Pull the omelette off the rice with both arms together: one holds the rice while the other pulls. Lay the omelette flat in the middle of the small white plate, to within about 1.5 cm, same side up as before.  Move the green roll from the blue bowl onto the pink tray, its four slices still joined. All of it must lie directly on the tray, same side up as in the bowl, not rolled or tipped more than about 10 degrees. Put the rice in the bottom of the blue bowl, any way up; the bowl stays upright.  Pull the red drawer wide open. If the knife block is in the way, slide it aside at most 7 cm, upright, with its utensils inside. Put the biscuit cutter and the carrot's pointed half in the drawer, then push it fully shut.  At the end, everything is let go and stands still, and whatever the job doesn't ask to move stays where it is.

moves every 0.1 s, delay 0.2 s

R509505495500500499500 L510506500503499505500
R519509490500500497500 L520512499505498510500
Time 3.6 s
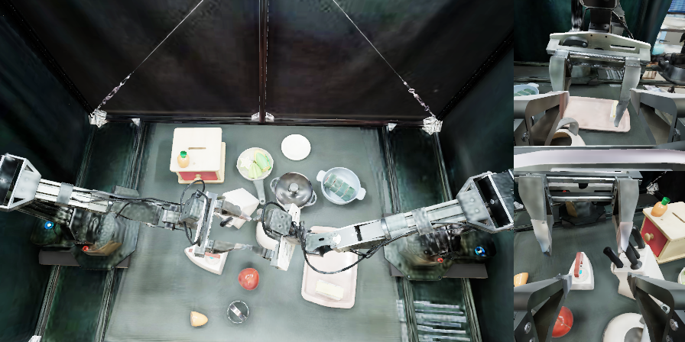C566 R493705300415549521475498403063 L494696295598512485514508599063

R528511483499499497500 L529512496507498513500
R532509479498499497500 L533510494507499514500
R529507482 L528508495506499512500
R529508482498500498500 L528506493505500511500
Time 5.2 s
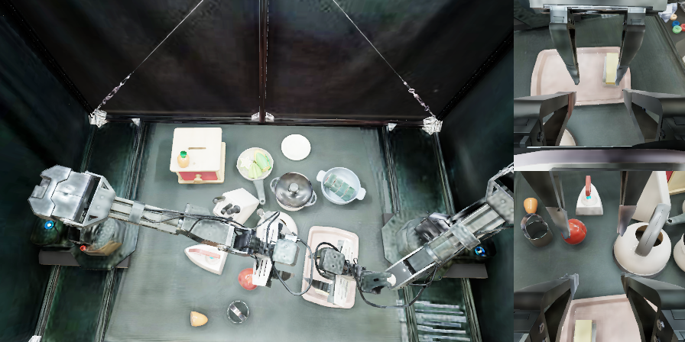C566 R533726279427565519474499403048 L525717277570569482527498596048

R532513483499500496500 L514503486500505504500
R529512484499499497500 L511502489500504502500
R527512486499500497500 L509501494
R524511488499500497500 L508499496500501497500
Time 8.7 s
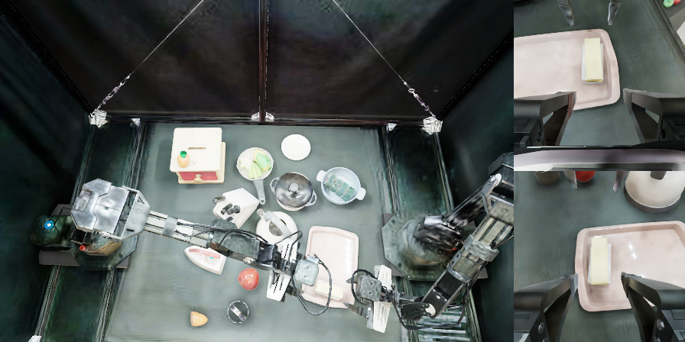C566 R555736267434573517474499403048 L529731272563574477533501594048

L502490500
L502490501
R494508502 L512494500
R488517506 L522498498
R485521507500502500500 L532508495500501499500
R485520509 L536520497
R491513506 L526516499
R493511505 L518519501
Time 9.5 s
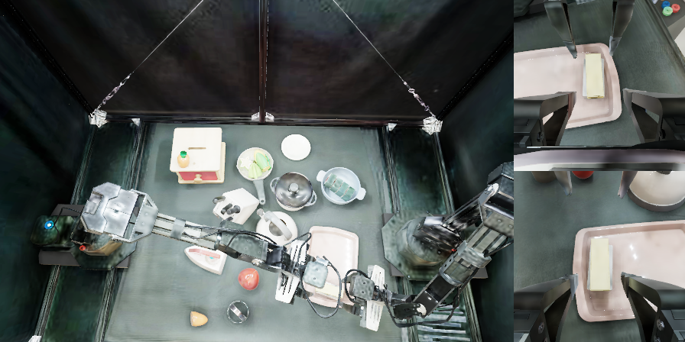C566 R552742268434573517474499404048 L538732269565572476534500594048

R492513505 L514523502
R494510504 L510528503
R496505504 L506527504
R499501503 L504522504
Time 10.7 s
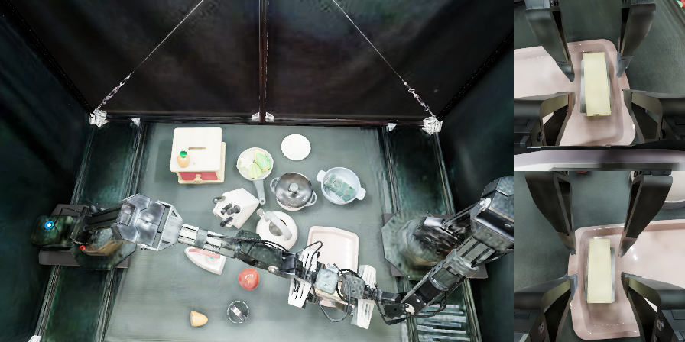C566 R549747269434573517474499403048 L544746268565572476535500594048

R500500502 L498515505
R499499502 L498512505
R500500502 L498510505
R499500502 L499509505
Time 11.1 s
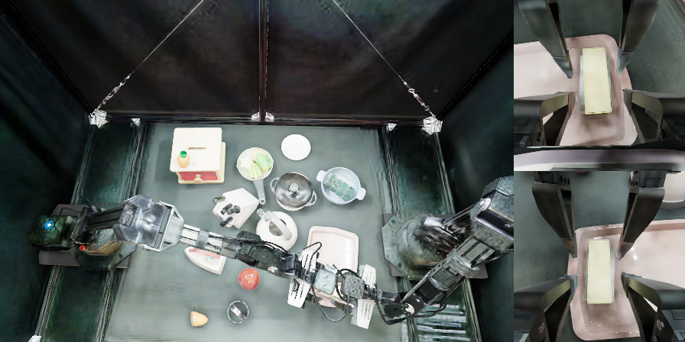C566 R549747269434573517474499403048 L544748268565572476534500594048

R500500502 L499507505
R499499502 L499504503
R499500502 L499503501
R499499502 L500503501
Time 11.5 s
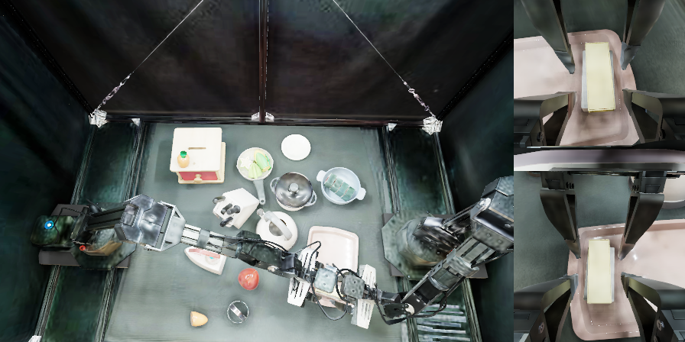C566 R549747269434573517474499403048 L544749269565572477534500594048

R499499502 L500503501
R499499502 L500503501
R499499502
R499499502 L499502501
hold
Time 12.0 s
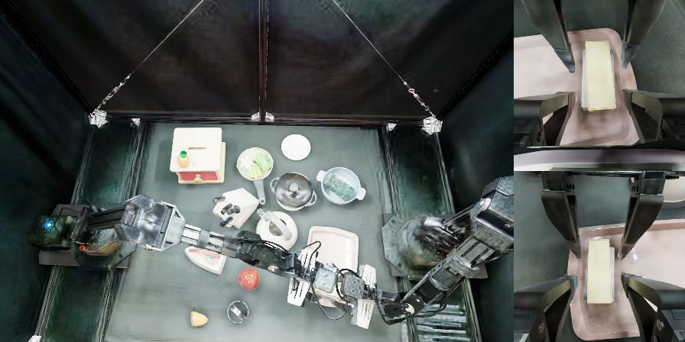C566 R549747269434573518473499404048 L544750269565573477534500594048

hold
L499503502
L499506502
R500500502500500500460 L499506503500501500460
R499499500500500500460 L499504502500501501460
R500499500500500500466 L500502500500500501466
R500500500500500500474 L499503499500500501465
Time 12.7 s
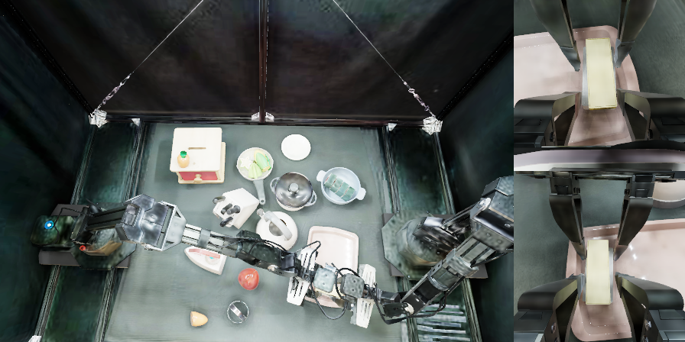C566 R549747270434573518473499404027 L544751270565572476535500594035

R500500500500500500474 L499502499500500500466
R500500500500500500474 L499502499
R500495500 L499503499
R500489500 L499503499
R501484499 L498503498
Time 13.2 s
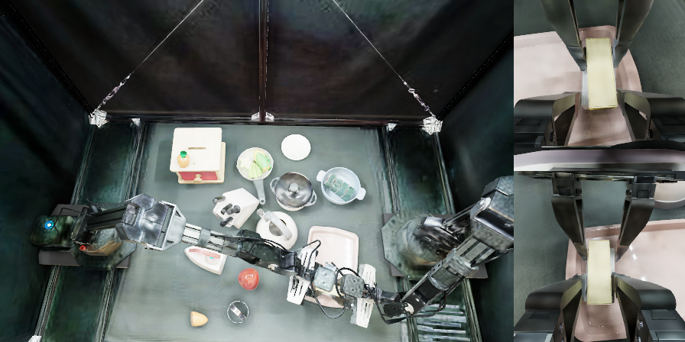C566 R549746270434573518473500404026 L544750270565572476534499594035

R501481497 L497503497
R504478495 L498502497
R507477492 L498503497
R508478490 L498502497
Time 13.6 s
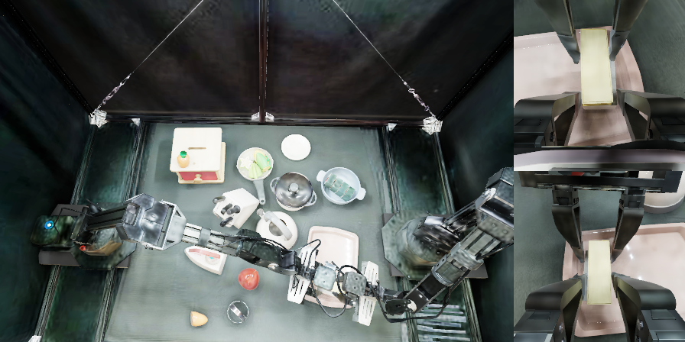C566 R550742272435573520472501404026 L544751270565572477534499594035

R506481491 L498503497
R503487492 L498502497
R502489492 L498502497
R502489492 L498503497
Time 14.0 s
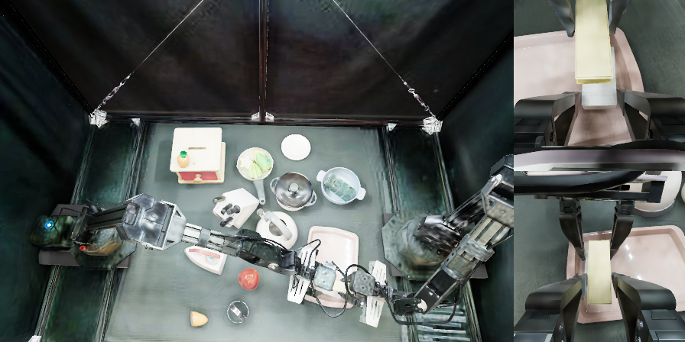C566 R553737271435573520471501404026 L544751270565572477534499594035

R503488491 L498502497
R503488492 L498502497
R502488492 L498502497
R502488491 L498502497
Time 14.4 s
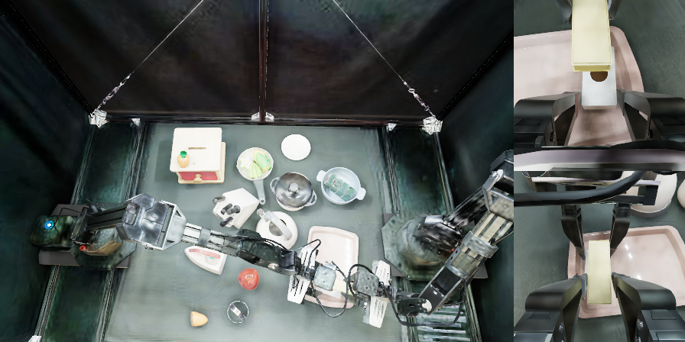C566 R555734271435573520471501404026 L544751270565572477534499594035

R501491492 L498502497
R500494492 L498502497
R499495493 L498502498
R499495492 L498502498
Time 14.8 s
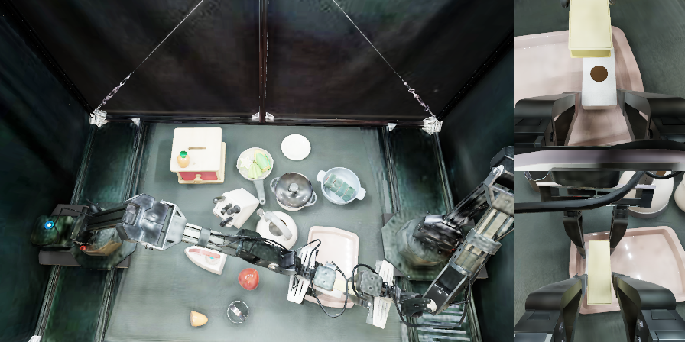C566 R555732270435573520471501404026 L544751270565572477534499594035

R499495492 L498502498
R499496493 L498502498
R498496492 L498502498
R498496492 L499501498
R498496492 L499501499
R498496492 L499502499
R499497493 L499502499
R499497495 L498502498
R499498496 L499502499
R499498496
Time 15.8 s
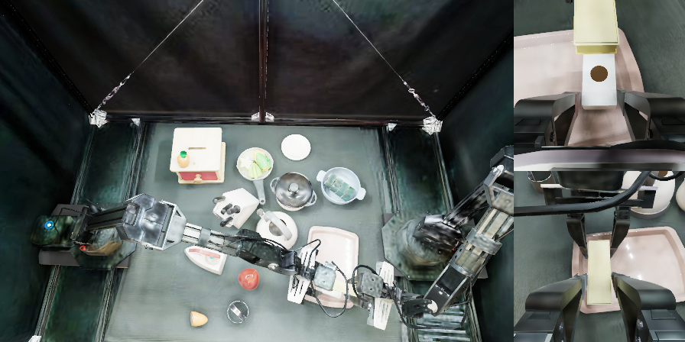C566 R555732269435573519472500404026 L544751270565572477534499594035

R499498497 L499502499
R499498497 L499502499
R500499497 L498502498
R499498497
R500499497 L498502498
R499499498
R500499497 L499501499
R499499498
R499499498
R499499498
R499499498 L499501499500500501514
R499498498 L499501499500500501514
R499499498 L499501499500500501511
R499499498 L503498502
R499499498 L504496503
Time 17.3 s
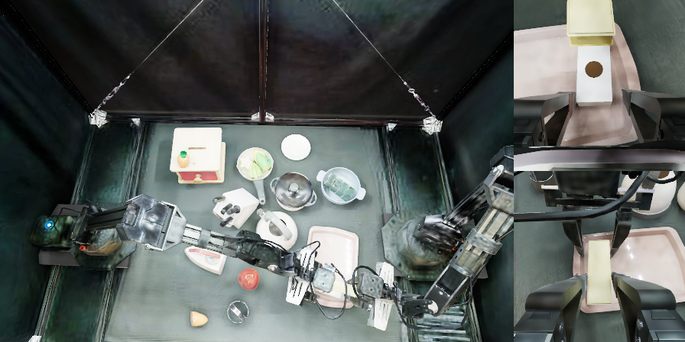C566 R555731269434573519472500404026 L543752269563574476535500594047

R499499498 L504496502
R499499498 L504496502
R499499498 L503484503
R499499498 L501472503
R499499498 L496457501
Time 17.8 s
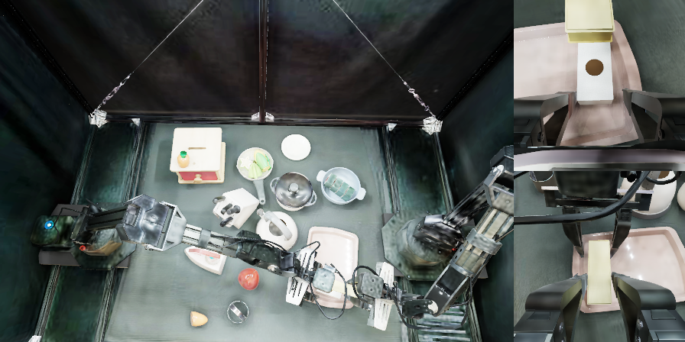C566 R555731269434573519472500404026 L542753270562575476535500594047

R499499498 L493445500501501496500
R499498498 L496451499501501496500
R500496506 L486463497504503497500
R502494514 L475470495507504498500
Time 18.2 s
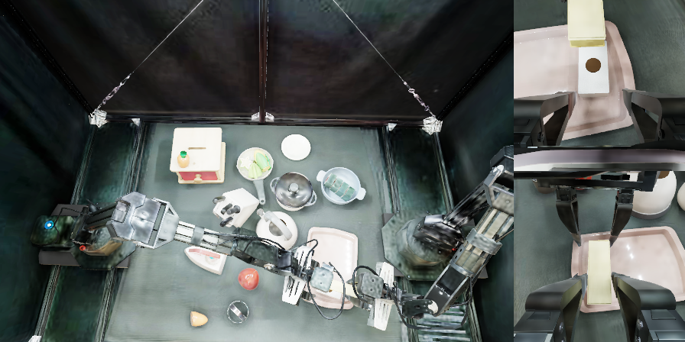C566 R555731269434573519472500404026 L537743269561576477537499593047

R503493522 L468470493509506499500
R502497520 L479472493506504498500
R503496527 L478475494506504498500
R505495535 L474475496507505499500
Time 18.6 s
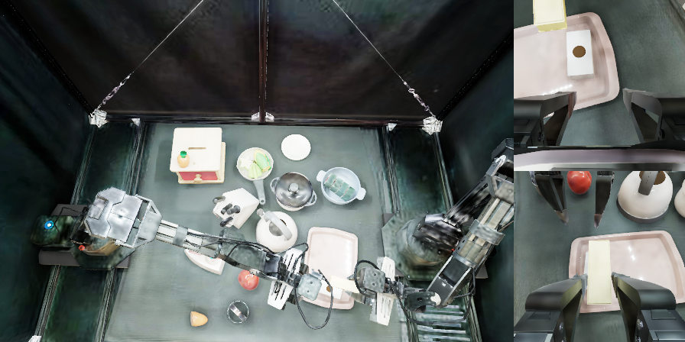C566 R555728273433573517474498404026 L527739267558579480542492590047

R505493542 L469473496508506499500
R504496531 L479476495506504498500
R504498528 L478478496506504498500
R504499528 L472479497507505499500
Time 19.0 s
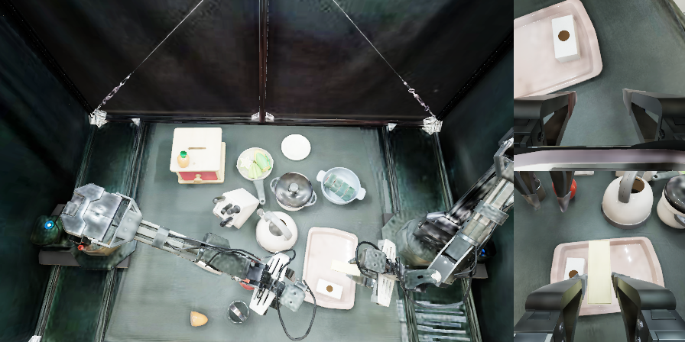C566 R556725284433572518473499404026 L516735265555582484548485586047

R504498533 L467476495508506499500
R503500525 L477479496506504499500
R502501520 L476481499506504499500
R502501520 L471482502507504500500
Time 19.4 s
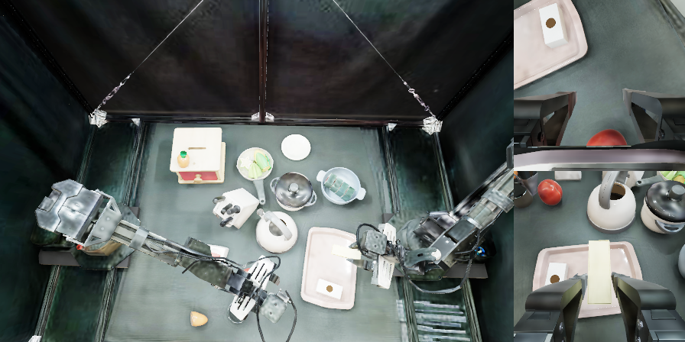C566 R557723293433572518473499404026 L505732264552585489554478581047

R502500523 L466481503508505500500
R502502517 L477484500505504499500
R502503515 L476487504506505500500
R502503514 L471488509507505500500
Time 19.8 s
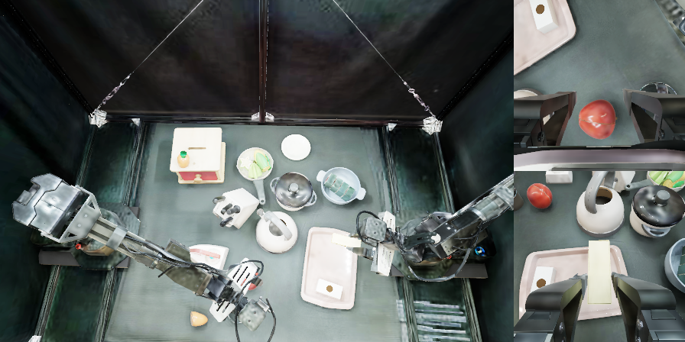C566 R558722300433572519473499404026 L494728264549587493559472575047

R501502518 L466486511508505500500
R501503513 L476489507506504500500
R501503511 L477491510506504500500
R501503510 L473493517508505501500
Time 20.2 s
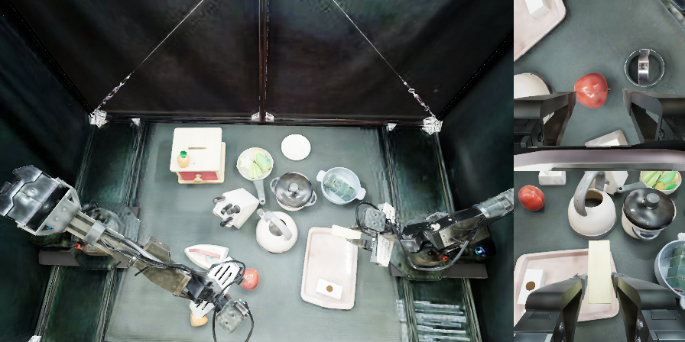C566 R558721305433572519473500404026 L482726267547588499565467569047

R500503514 L469492519509506501500
R500504510 L479494514506505501500
R500504509 L481496517506505501500
R500503509 L478498523508505501500
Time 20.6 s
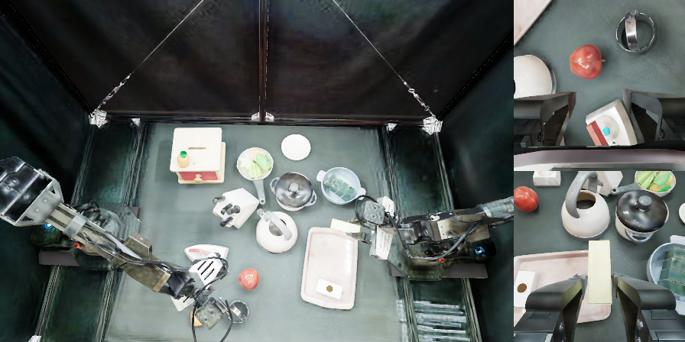C566 R558721309433572519473500404026 L471724274544590505570462561047

R500502512 L474499529509506501500
R500503509 L482499521506504501500
R499503507 L486501524506504501500
R499502507 L486503530508504502500
